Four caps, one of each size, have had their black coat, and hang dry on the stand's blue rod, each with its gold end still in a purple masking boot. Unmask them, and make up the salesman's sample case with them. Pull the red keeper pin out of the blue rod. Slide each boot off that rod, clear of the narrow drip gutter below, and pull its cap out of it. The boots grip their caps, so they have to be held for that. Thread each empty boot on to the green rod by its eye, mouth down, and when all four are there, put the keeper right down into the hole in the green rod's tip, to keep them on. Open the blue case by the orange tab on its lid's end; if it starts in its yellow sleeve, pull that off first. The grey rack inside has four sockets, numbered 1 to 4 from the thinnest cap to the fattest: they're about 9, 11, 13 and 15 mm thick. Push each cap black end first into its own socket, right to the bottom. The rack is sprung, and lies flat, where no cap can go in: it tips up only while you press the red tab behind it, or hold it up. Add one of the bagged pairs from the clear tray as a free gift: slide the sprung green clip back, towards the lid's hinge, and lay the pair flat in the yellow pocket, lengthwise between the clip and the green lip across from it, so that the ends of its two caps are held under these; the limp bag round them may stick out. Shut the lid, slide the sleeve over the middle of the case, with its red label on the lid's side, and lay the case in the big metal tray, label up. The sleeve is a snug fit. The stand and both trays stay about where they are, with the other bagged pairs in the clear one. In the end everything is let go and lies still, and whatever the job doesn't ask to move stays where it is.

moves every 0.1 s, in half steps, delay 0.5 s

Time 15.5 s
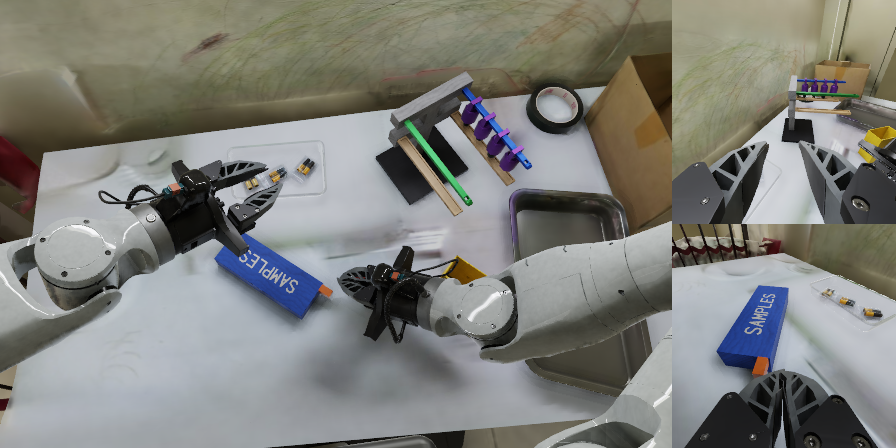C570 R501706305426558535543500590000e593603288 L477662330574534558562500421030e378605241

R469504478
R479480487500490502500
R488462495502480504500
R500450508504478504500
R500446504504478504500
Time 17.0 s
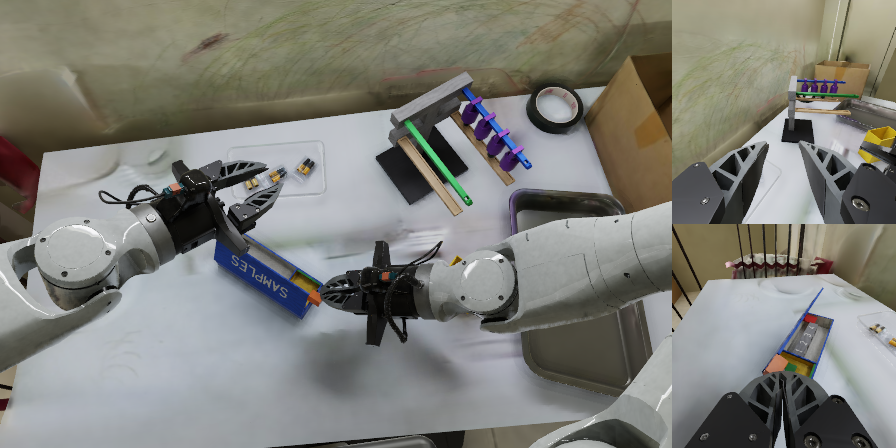C570 R493696297416553508510501599000e591595289 L477662330574534558562500421030e378605241

R492500492502494502500
R496500494
hold
hold
hold
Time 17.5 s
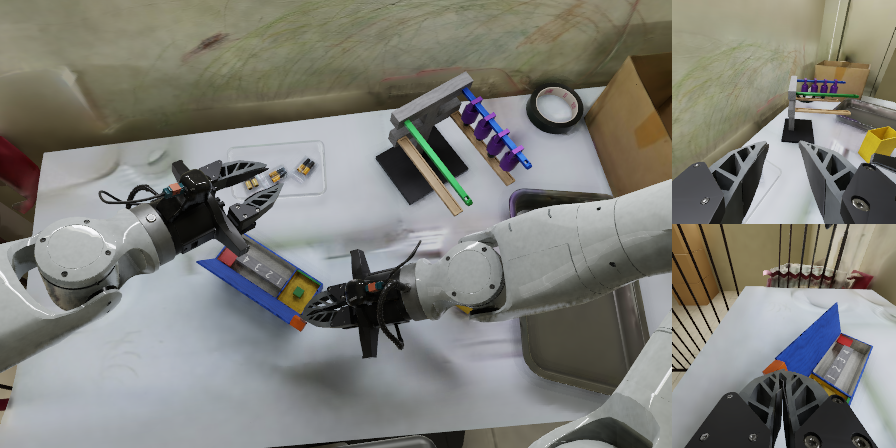C570 R487692288414551491490501599000e587593291 L477662330574534558562500421030e378605241

R508486502
R518474507
R537450524498504496534
R554432535498508494534
R569430558495522486525
R576440568491534475506
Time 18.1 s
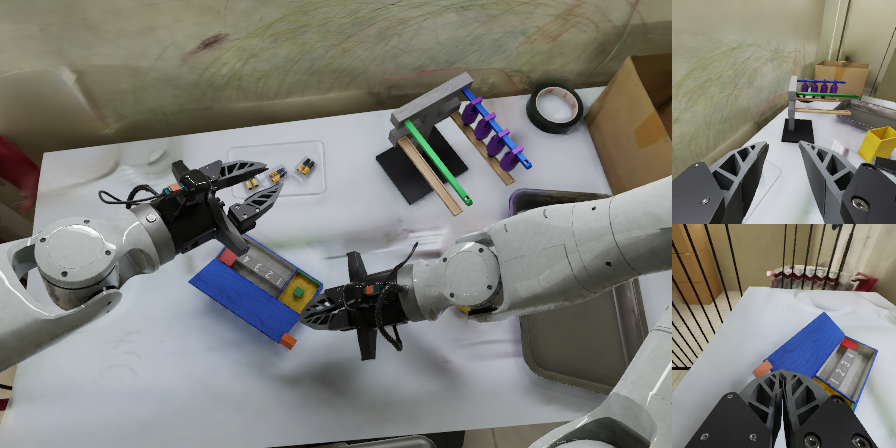C570 R487692287414550490488500599000e587592291 L477662330574534558562500421030e378605241

R578442574492538471500 L514502495500504498500
R576442574490538471500 L527506487502506498500
R578444574490538469500 L556518471502512494500
R580446575490538467500 L580526458505516490500
R584454575490540465500 L597532449505520488500
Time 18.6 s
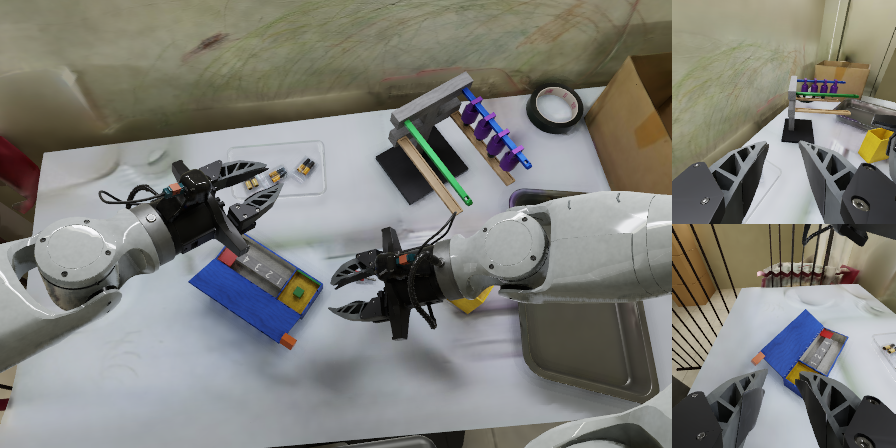C570 R500681295418557495499507600033e595580278 L477662330574534558562500421030e378605242

R586460575490542465500 L599532447505520488500
R586468571488542465500 L599534449505520488500
R586472571488542465500 L599532449505520488500
R584478569488540465500 L597532449505520488500
R586484567488536467500 L599530451505520488500
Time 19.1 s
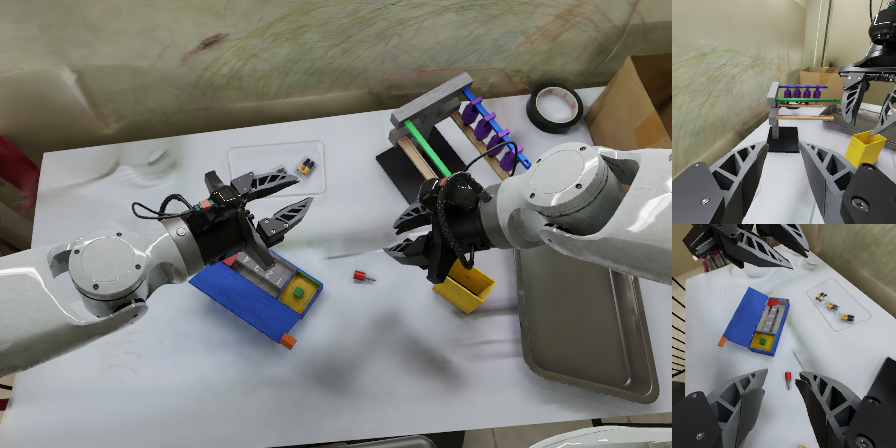C570 R520669312439578511536515592033e596563262 L491664325581527552554500416030e382607250

R590496567489530473500 L590530467502514492500
R594504569491528477500 L583526481500510496500
R589516561493522484500 L572520502496502502500
R583522557495518486500 L565518518494496506500
R558522537496510492500 L561514525494494508500
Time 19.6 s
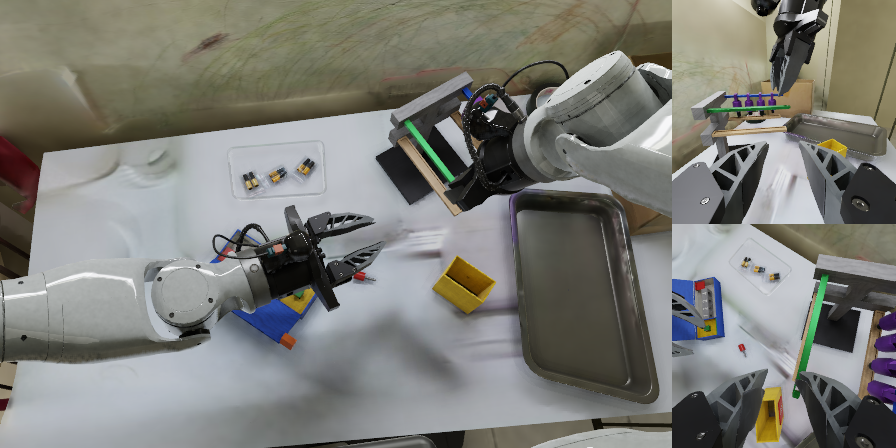C570 R542662329471594517571509570033e585553261 L516670312591515538538500408030e393615267

R533518522 L557514525494492508500
R514512507 L533506516498496504500
R506506502 L510502503
L498504502
hold
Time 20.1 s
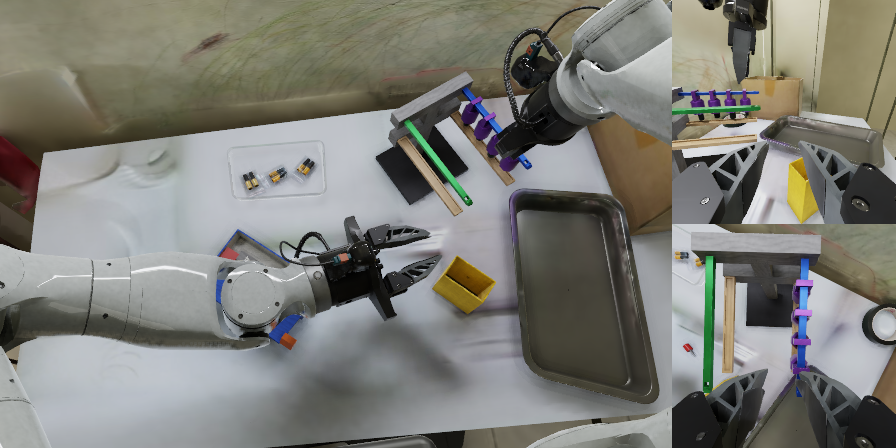C570 R563665344490598515584500554033e579555271 L535676310592516534535498406030e407623279

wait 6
R500512500 L508502504498498502500
R498524502 L516504507
R498532502 L514500505
R496532502 L506500502
R496520502498500500467
R496506500498500500467
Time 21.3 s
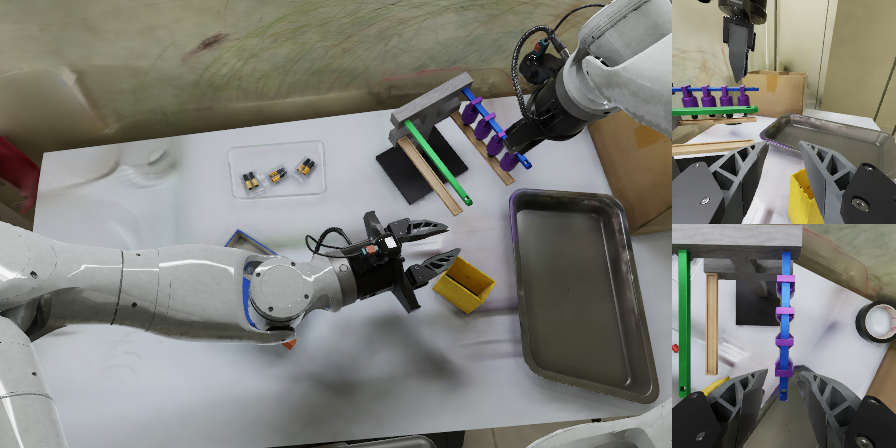C570 R565667346491598515584500554033e579557274 L541677313591520536538497407030e413624282

R498498502500500500479
R498500500500500500482
R498500500500500500482
R498498500500500500481
hold
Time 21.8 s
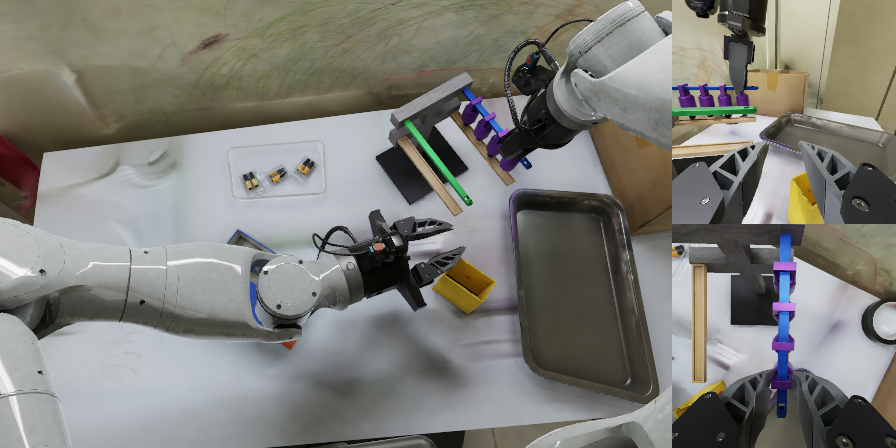C570 R565673346491599514584500554019e579560277 L543678314591520537538497408030e414625283

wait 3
R502498492
R505498484
R513500475
R520500469
R522500465
R522500465
R520500467
R522500467
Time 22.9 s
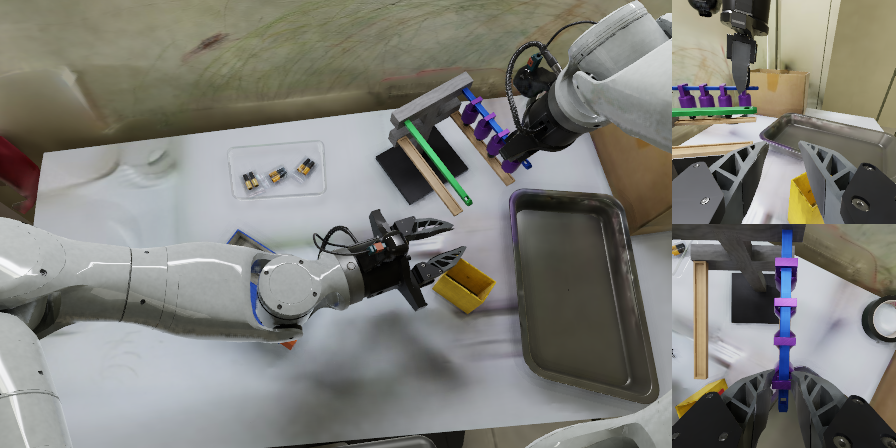C570 R566672344491599514584500554019e580559275 L543677314591520537538496408030e414625283

R510498466
R498496464
R460490456493500512490
R431488450489500521490
R417486449487500523490
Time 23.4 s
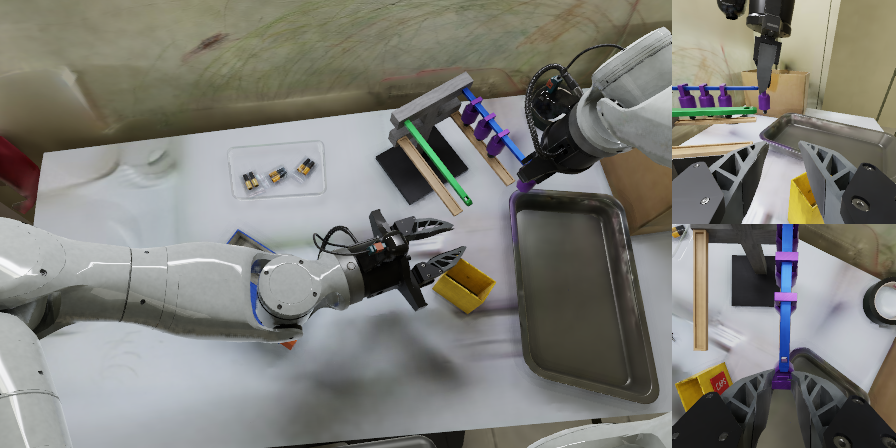C570 R571673336491599514584500554019e584557269 L543677314591520537538496408030e414625283

R415486447485498523490
R430486456491498514490
R448488467498500506490
R471492480
R490496493
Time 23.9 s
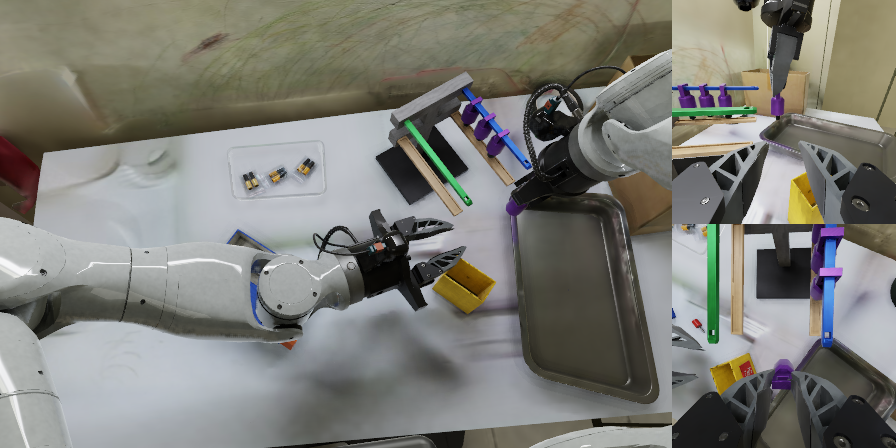C570 R563671326482598509584510553019e586555263 L543677314591520537538496408030e414625283

hold
hold
L510504505
L522506509
L525508511
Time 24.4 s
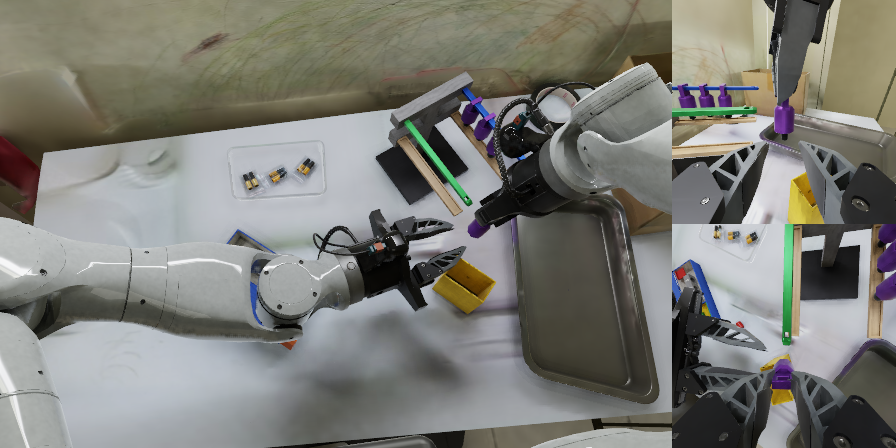C570 R550668318473596504583521552019e586553261 L543677314591520537538496408030e415625283

L525508511
L525510511
L527510512
L516506507500500500470
L504502502500500500470
L498500502500500500483
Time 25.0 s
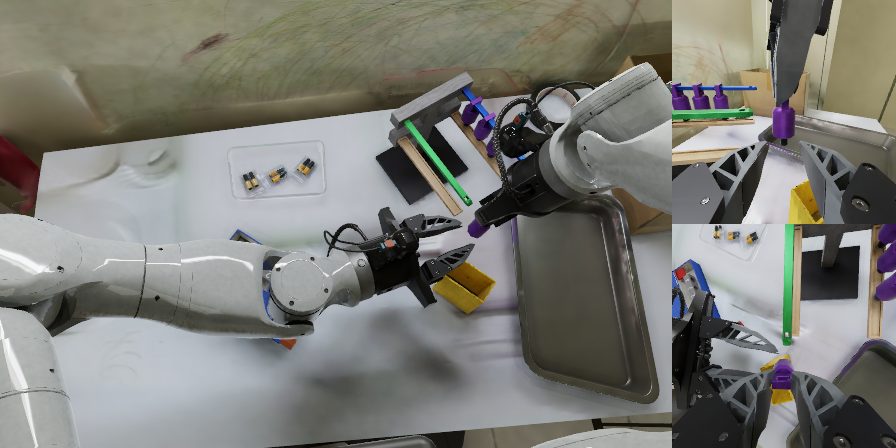C570 R550668318474596504583521552019e586553260 L547679315591520537538496408030e418626284

L498500502500500500494
L498500502500500500494
L498500502500500500494
hold
hold
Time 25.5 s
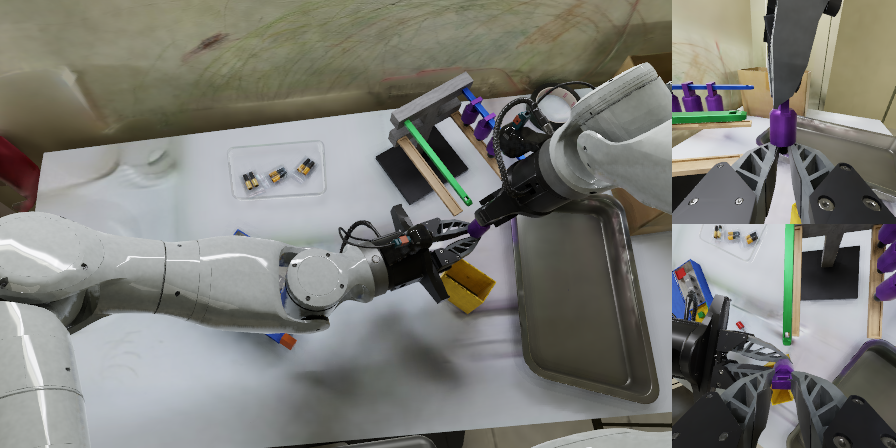C570 R550668318474596504583521552019e586553260 L551680317591520537538496408007e422628285

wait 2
L498514500
L496528498
L494538496
L492538496
L471518486
L451500475
R500504500502500496490 L439494477498504506494
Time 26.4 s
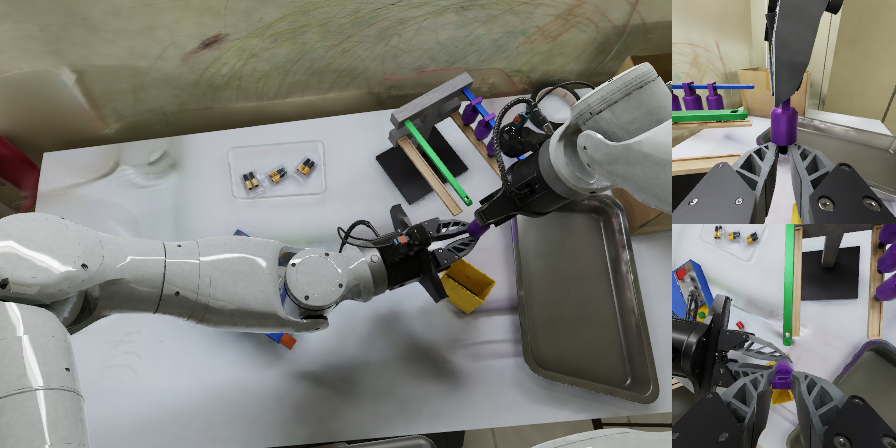C570 R550668318473596504583521552019e586553260 L551681317591520537538496408007e422629285

R500508502504500492490 L437494481497506510494
R496516506511500483490 L433498488497508516494
R494524508515500475490 L432506490497510522494
R488520505511498481490 L430506496497510524494
R487514509507498486490 L430506494497512522494
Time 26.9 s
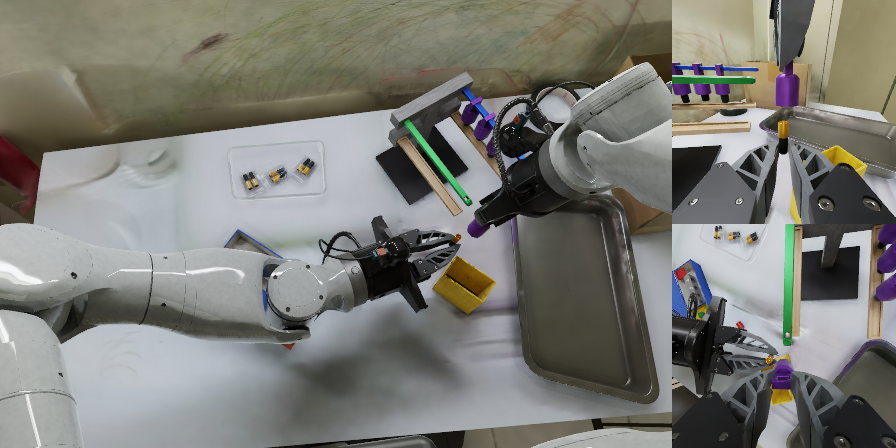C570 R550668318474596504583520552019e585553261 L543686314591521537538496408007e417629282

R489508515504498494490 L430506496497512522494
R487504515 L430508498497510524494
R493502514 L460500500497506514494
R498500508 L488496499
L502498496
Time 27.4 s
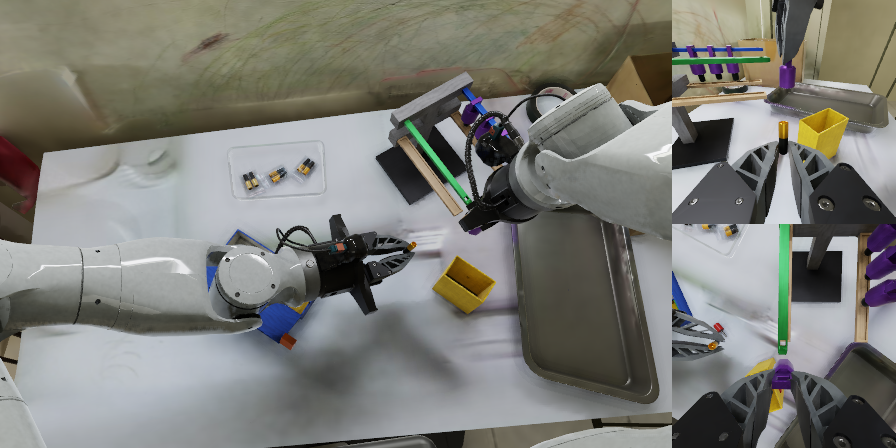C570 R550672320489598514585502553019e579550263 L525688312588537529532499405007e405618278

L502500496
L502500496
L502500496
L502500496
L502500496
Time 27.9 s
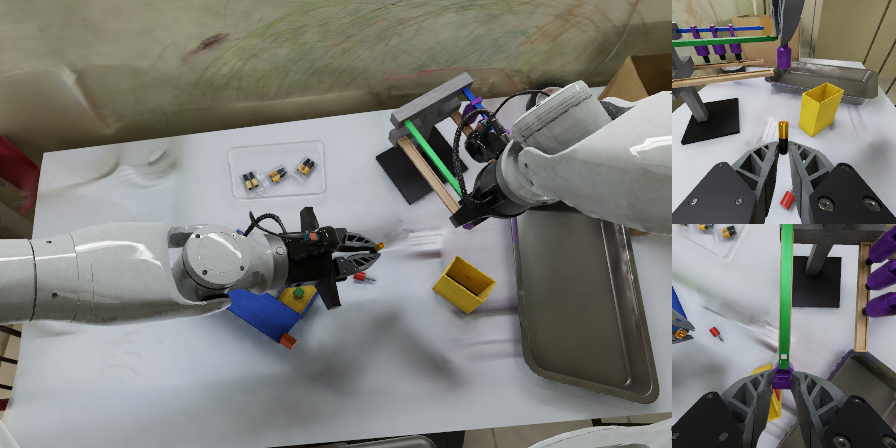C570 R548673322490598515584500554019e577550266 L515689312584548523526500404007e399610275

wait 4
R496500504 L474504499500504508494
R494500506 L452508497497508516494
R496500506 L454504503497504514494
R498500506 L464502504499504510494
R498500506 L468504500499504510494
R498500506 L470504502499502510494
R498502504 L476502501498502508494
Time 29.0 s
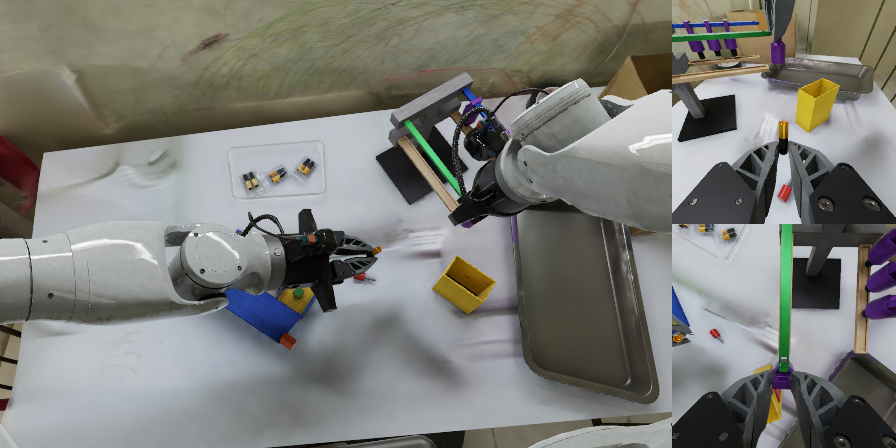C570 R547673323490598515584500554019e577550266 L512690311583552520524500403007e398608274

L480502501498504506494
R500500502 L484500503
R498500504 L484502505502500504494
R498500506 L486502503500500504494
R498500506 L486500501500502504494
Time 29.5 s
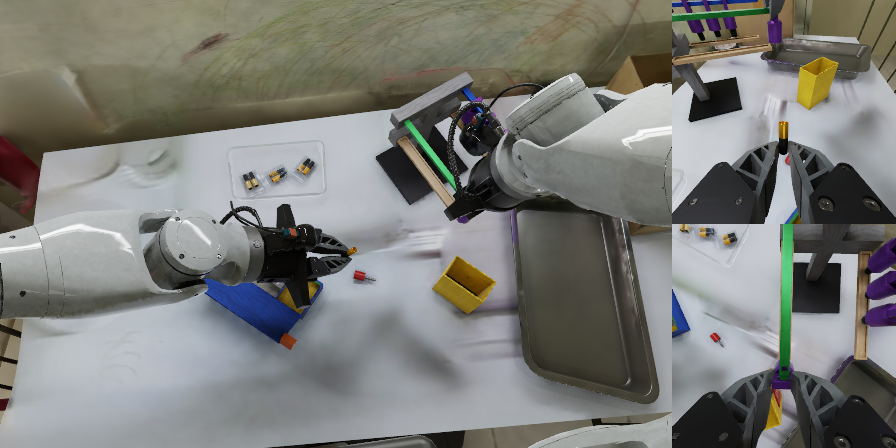C570 R546673324490598515584500554019e576551267 L503691311578560516520500402007e396603271

R498500506 L486500501
L490502503
L496502502
hold
hold
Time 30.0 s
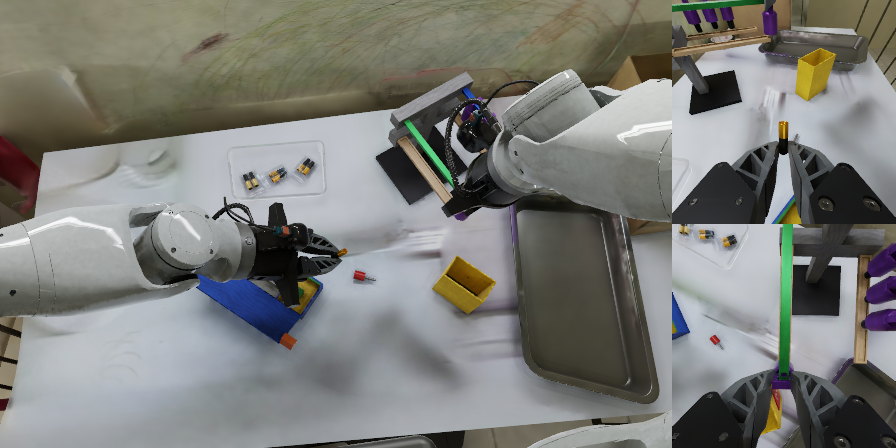C570 R545673326490598515584500554019e575551268 L500691310576563514518500402007e395601270

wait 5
R491500512
R485500523
R480500531
R480502531
R480502531
R480502531
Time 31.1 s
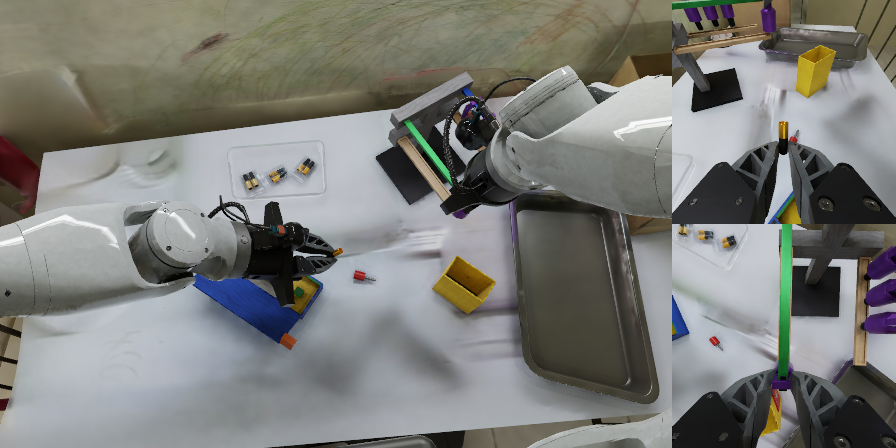C570 R545673326490598515584500554019e574551269 L498691311576564514518500402007e394601270

R480502533
R480502533
R480502531
R480502531
R480502531
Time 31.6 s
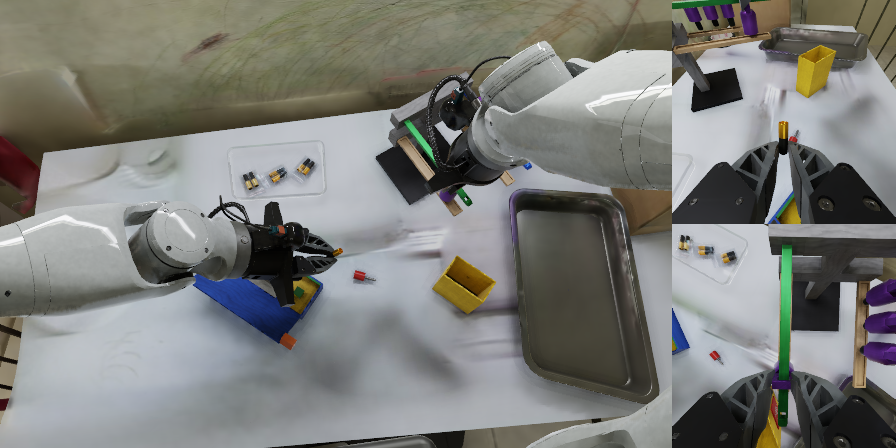C570 R540673334490598515584500554019e571553275 L498691311576564514518500402007e394601270

R480500531
R480500531
R480502533
R489502519500500500514
R496502506500500500512
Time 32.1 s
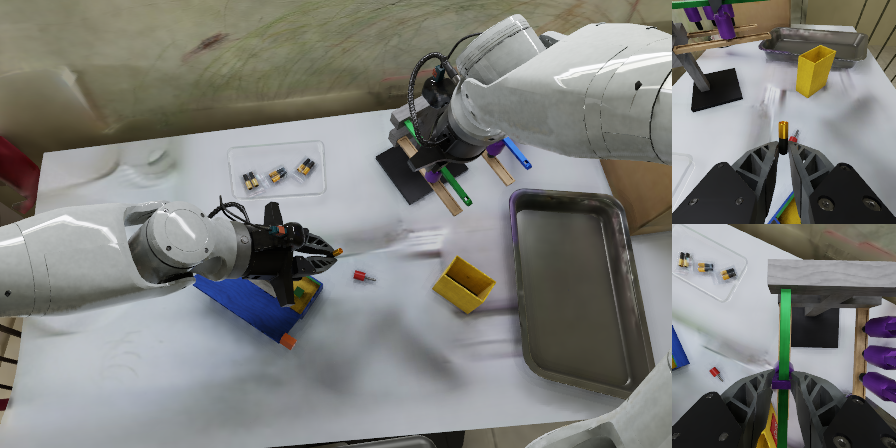C570 R535673342490598515584500554019e566556280 L498691311576564514518500402007e394601270

R500500500500500500510
hold
hold
hold
R500490500
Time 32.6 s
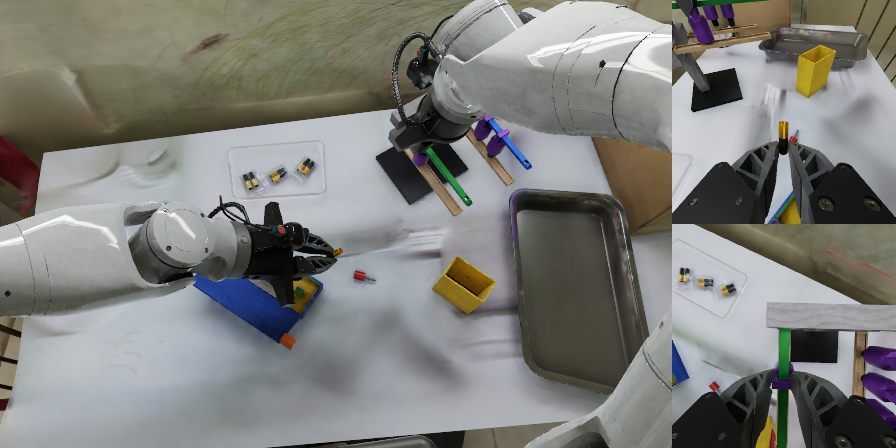C570 R531673348490598515584500554024e562558284 L498691311576564514518500402007e394601270

R500478500
R494460496502494500500
R492448494502488500500
R485462479508468502500
R482482469512450505500
R476494455510442507500
R476494457512442507500
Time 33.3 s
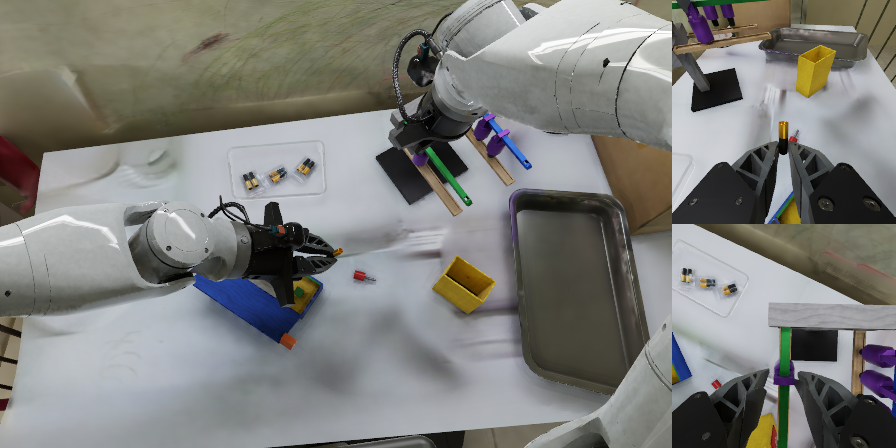C570 R531670348490598514584500554030e563557283 L498691311576564514518500402007e394601270

R476494457512442507500
R478494457512442505500e519490475
R480498459512444505500e515492477
R480504457514444505500
R478512457516444503500
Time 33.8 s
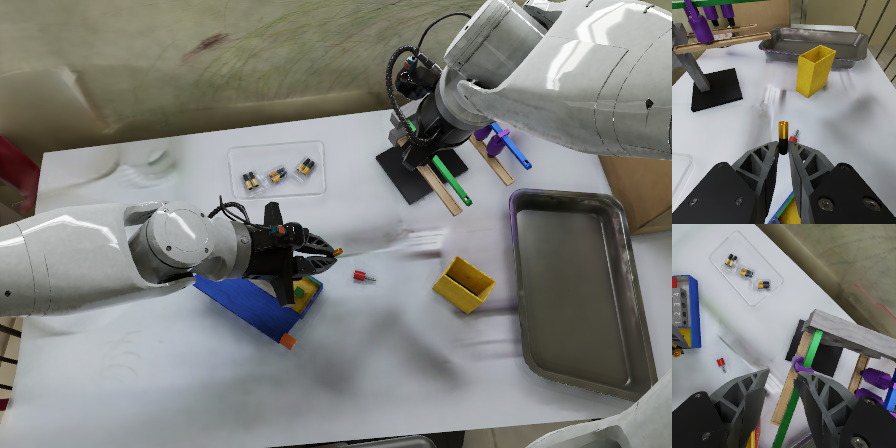C570 R527664341482597517558496581030e569554276 L498691311576564514518500402007e394601270

R476518455518444503500
R472524456520446503500
R472530454522446503500
R473532452522446503500
R473536450520446501500
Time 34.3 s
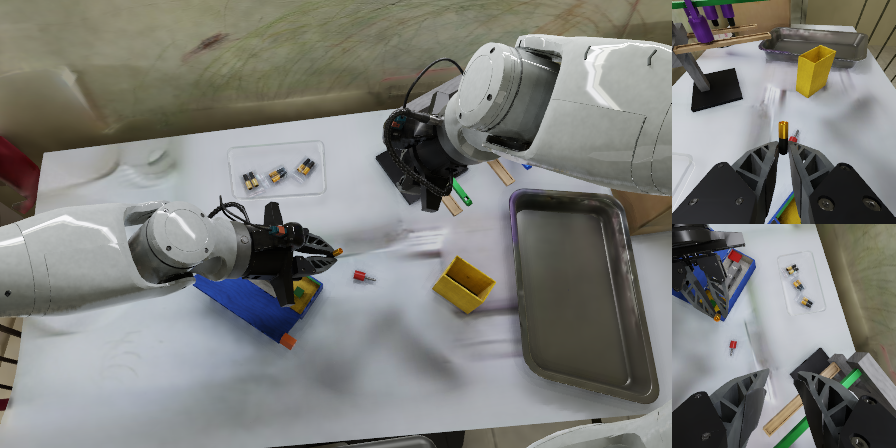C570 R521664332470594517509485599030e574553271 L498691311576564514518500402007e394601270

R473536452520446501500
R473538452520446501500
R474538457516456503500
R472540460512464503500
R471540472504480500500
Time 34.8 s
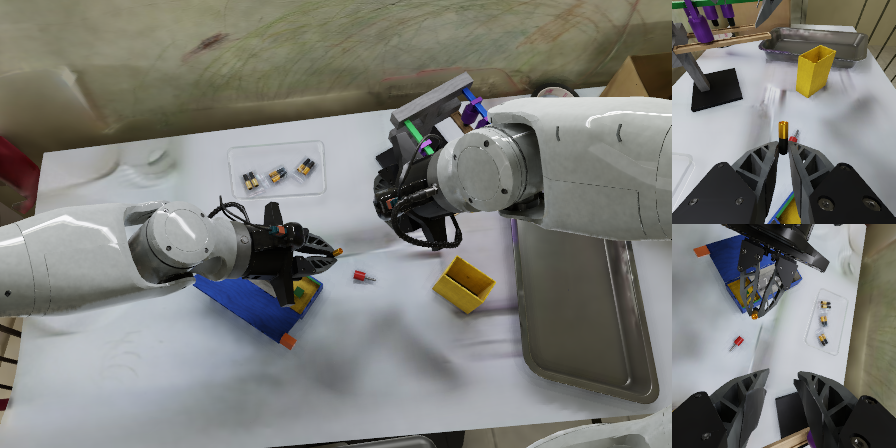C570 R514670322459590518461465585030e576553271 L498691311576564514518500402007e394601270

R471540480500494500500
R480524491
R494510494
hold
hold
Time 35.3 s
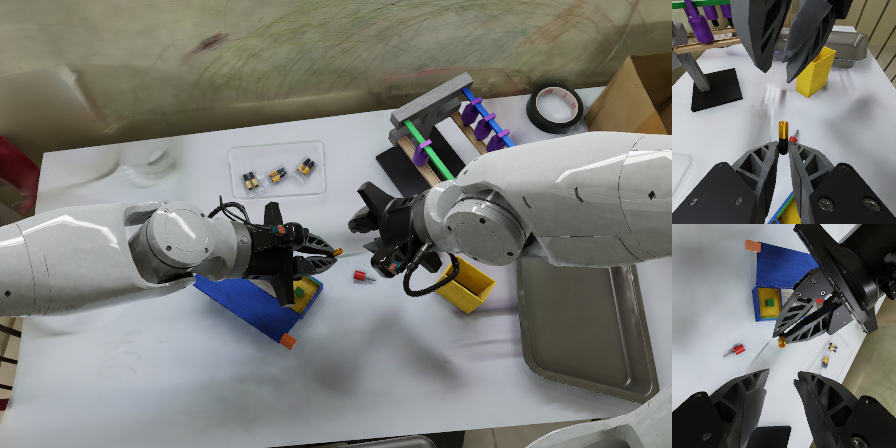C570 R507678314451586516433452557030e574556277 L498691311576564514518500402007e394601270

hold
R494506498
R486512495
R482514493
R482514493
R484514495
R484516495
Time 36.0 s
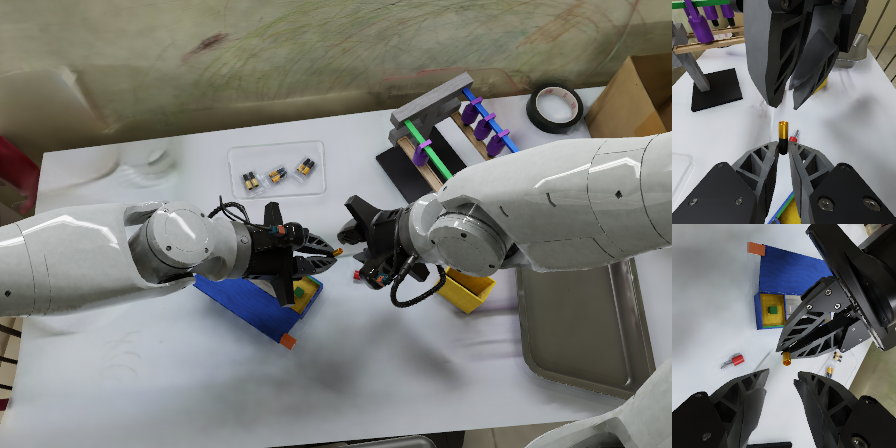C570 R504683312451586515432452556030e571559281 L498691311576564514518500402007e394601270

R490510495500500500470
R496504496498500500470
R498500498498500500483
R500500498500500498493
R500500498500498500493
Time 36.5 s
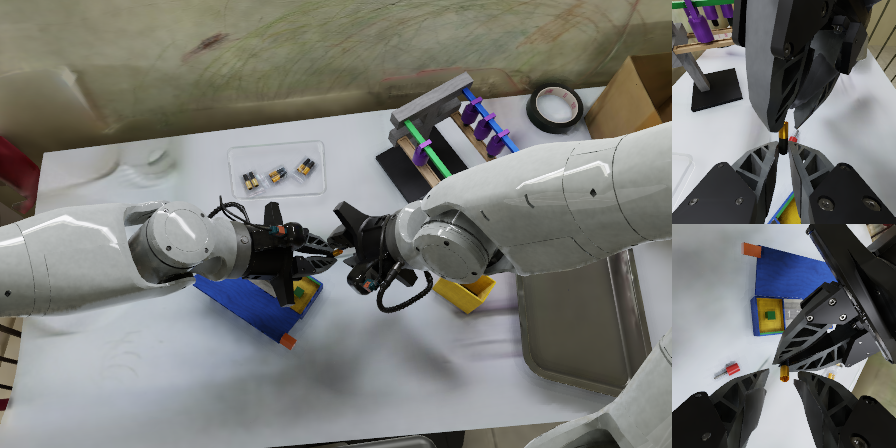C570 R500686311451586515433452556030e568561285 L498691311576564514518500402007e394601270

R500500496500498500493
hold
hold
hold
hold
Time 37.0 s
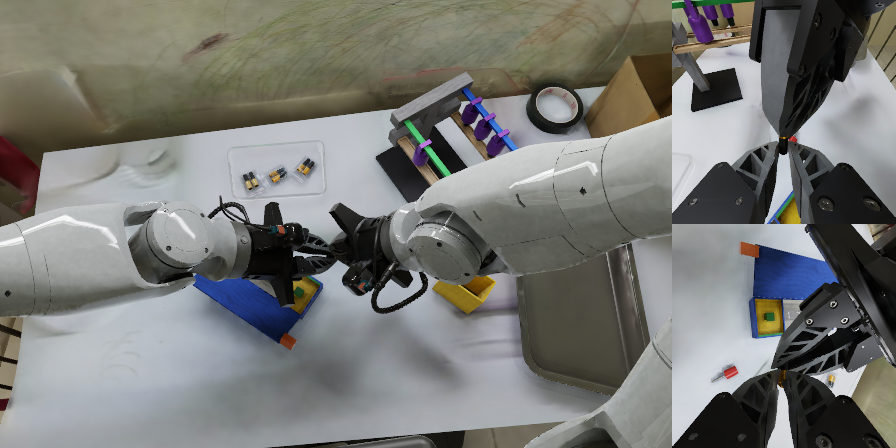C570 R499687311451586515432452556007e567562286 L498691311576564514518500402007e394601270

hold
L500500500500500502524
L500498502500500502524
L500498502500500500517
hold
L490490497
L478480495
L456468494500506502471
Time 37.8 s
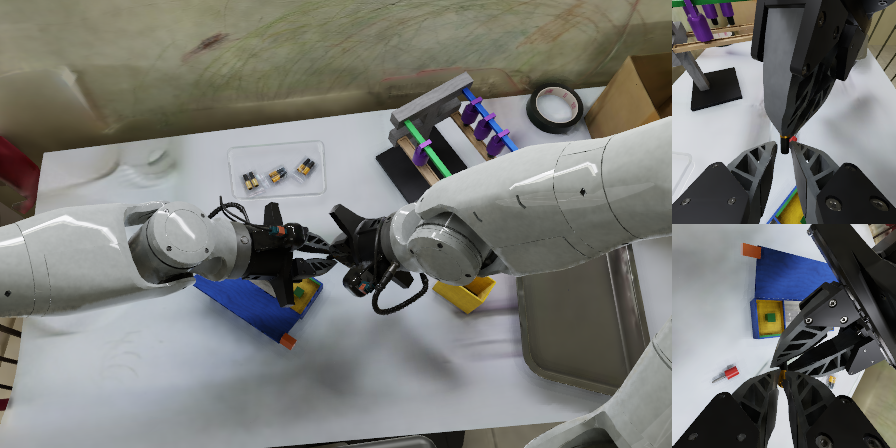C570 R499687311451586515432452556007e567562286 L498692311575564514518500402020e394601269

L438462493500512504471
L432484504505528510484
L435508512507544514500
R494504504500494500493 L435522520507550518500
R490508503498488500493 L435524522507550518500
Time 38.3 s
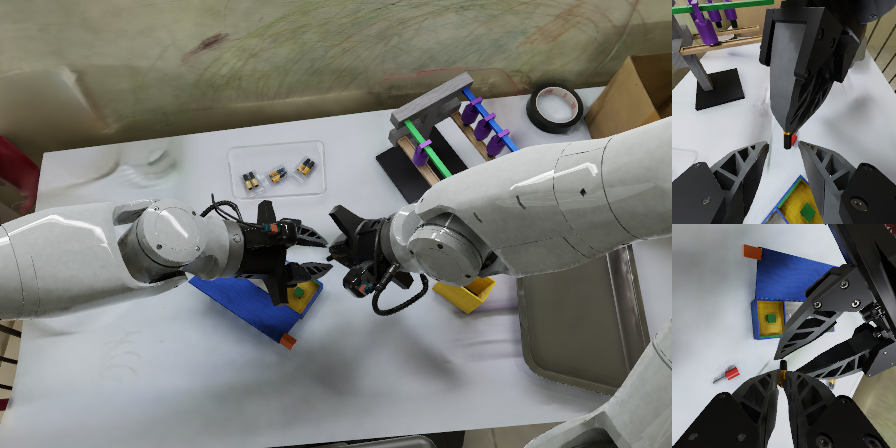C570 R499687311451586515432452556007e567562286 L495689310576564513517500401023e393599268

R476516505496472500493 L437524521507552518500
R466522506496458502493 L437526519507552518500
R459528512496452502493 L437528517507550516500
R459532512496450502493 L437528517507550516500
R457532512496448502493 L437528517505550518500
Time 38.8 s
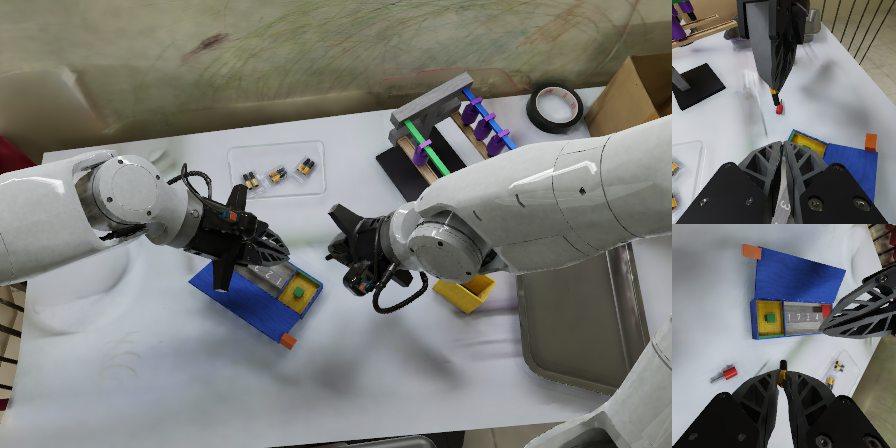C570 R499687311451586513431452554007e566563287 L479688310569571490482504402000e393594267

R455532512496448502493 L441526517505550516500
R456532508496454504493 L457530510503534512500
R458534506496458504493 L472536502502518508500
R470538494496474502493 L484540493500508504500
R477538487498490500493 L490540491
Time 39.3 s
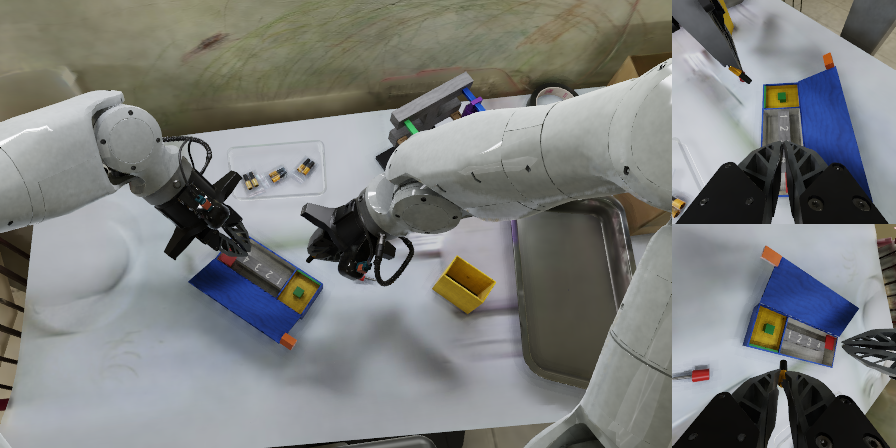C570 R490692313449585489416452524007e558570294 L463694313547582467438504422000e403595277

R489524483 L496524492
R492510492 L498510496
R496502498
R496502498
R496502498
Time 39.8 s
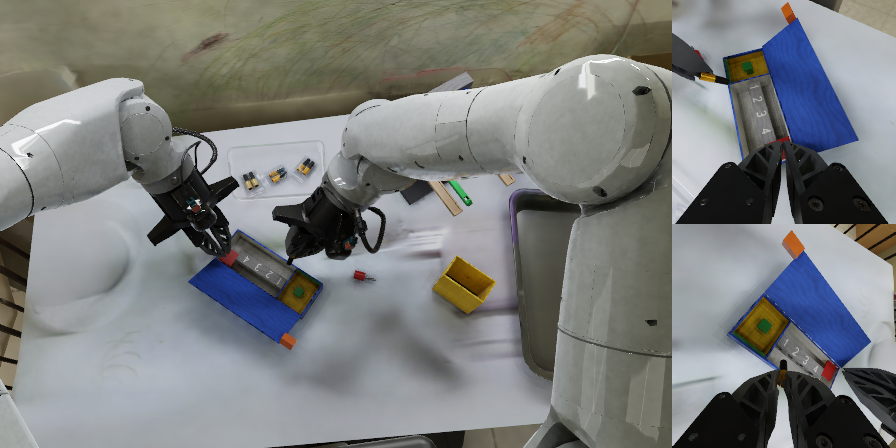C570 R482700314454584470413451497007e548582301 L455702315532586460422500437000e409599282

hold
hold
hold
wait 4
R496502500 L502512500
R494504500 L502524502
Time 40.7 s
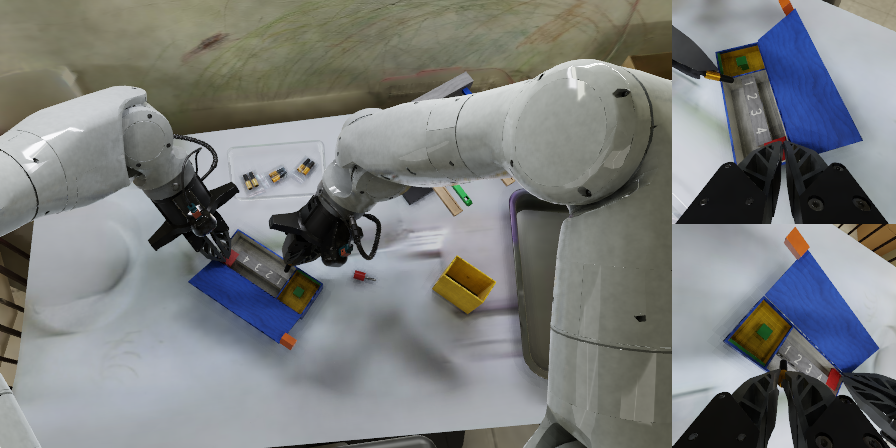C570 R481702312455584469413451496007e547584301 L455705314532586460422500437000e409600282

R494504498 L500526500
R496504496 L498520500
R498504496 L498518498
R498504494 L500518498
R498504494 L500510498
R500502496 L500504500
R500500496
hold
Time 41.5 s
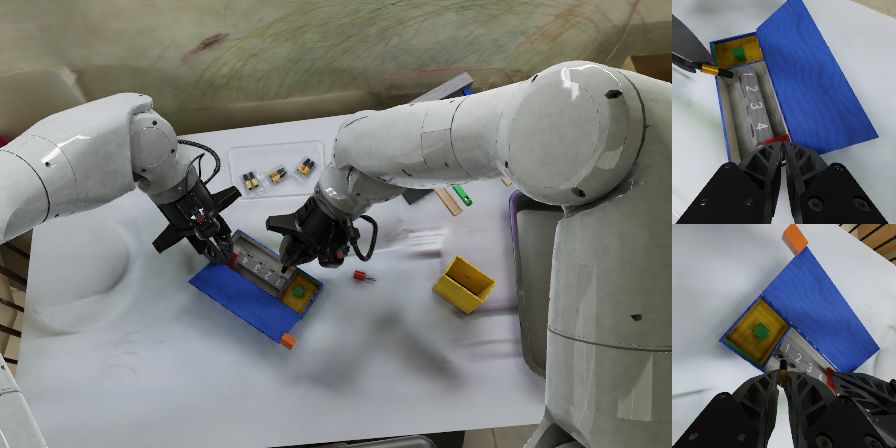C570 R480703312455584470413451496007e546584302 L455709314532586460422500437000e411603283

hold
hold
hold
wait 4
R500500500500502500493
R500502500
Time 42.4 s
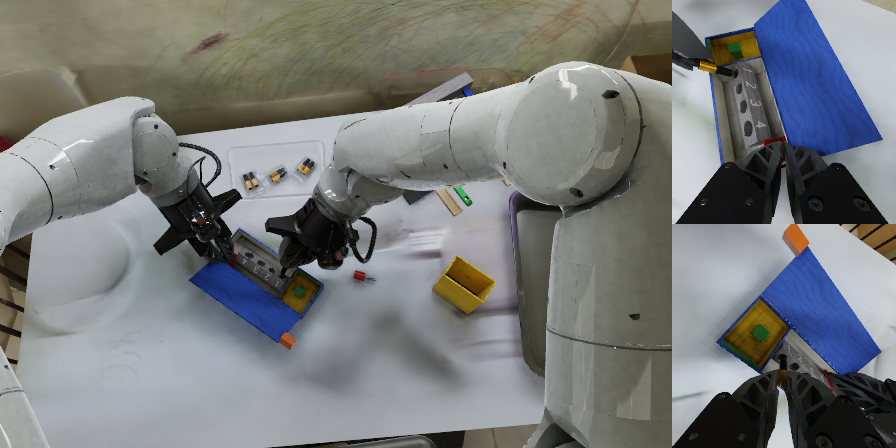C570 R479703312455584470413451496007e546585302 L455711314532586459422500438000e411604283

R500504500
R500504498
R498506496
R498506496
R498506496
R496506496
R496504496
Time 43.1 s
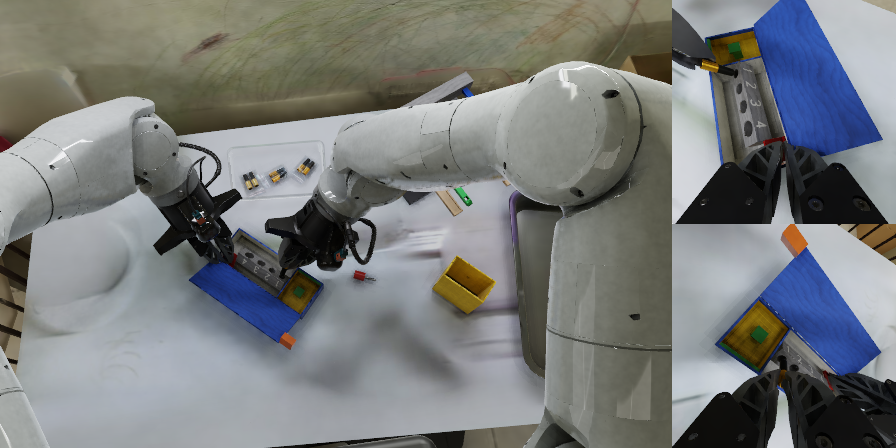C570 R479703311454584470413451497007e546585302 L455711314532586459422500438000e411604283

hold
hold
hold
R496506496
R494508494
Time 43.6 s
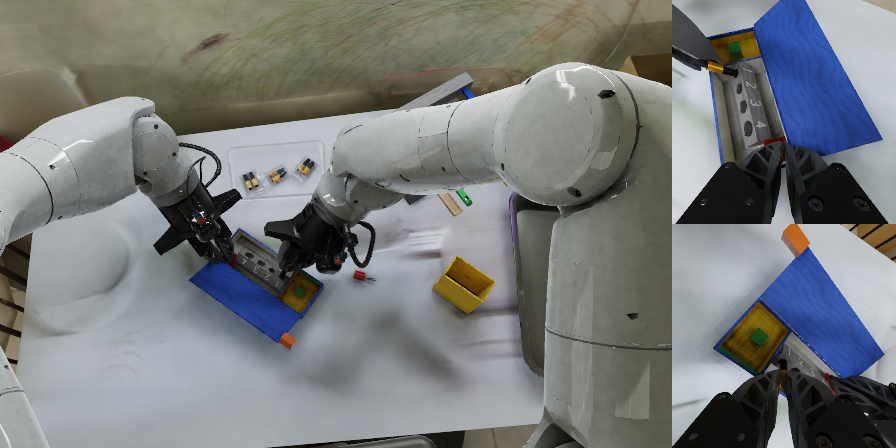C570 R479704311454584470413451497007e545585302 L455711314532586459422500438000e411604283

R494508494
R496508494
R494510492
R494508494
R496504496
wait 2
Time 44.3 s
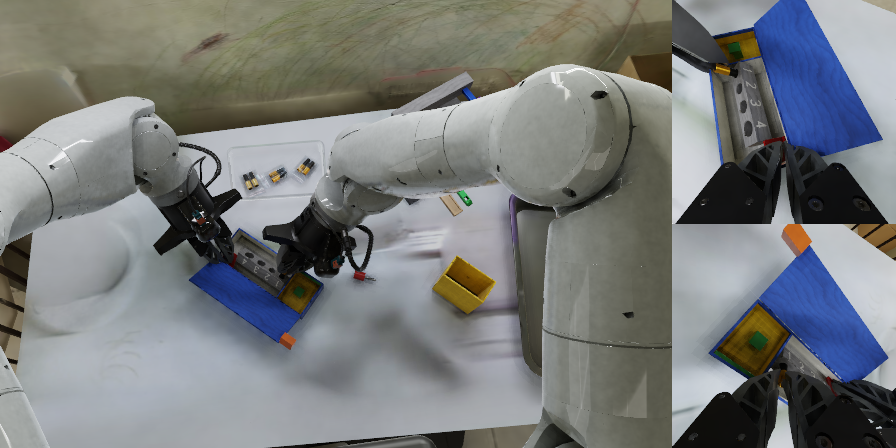C570 R478706309455584470413451497007e545586302 L455711314532586459422500438000e411604283

hold
R498500500500502502514
R498500500500502502507 L500498500
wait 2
R506494506
R510486509
